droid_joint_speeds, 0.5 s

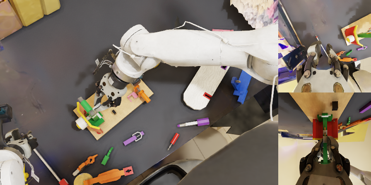R joints -10 -63 -4 -72 151 45 -24, 444 32 111, -8 70 -71, -99 -11 0, 12. L joints -6 -25 13 -112 -2 25 -43, 468 246 177, 47 -17 -87, -35 -94 0, 15. Camera 208 46 1001, 22 -15 -96, -56 -83 0

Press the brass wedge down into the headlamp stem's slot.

[0.05, -0.03, -0.14, 0.04, -0.01, -0.03, 0.13, 1.00, 0.00, 0.00, 0.00, 0.00, 0.00, 0.00, 0.00, 0.87]
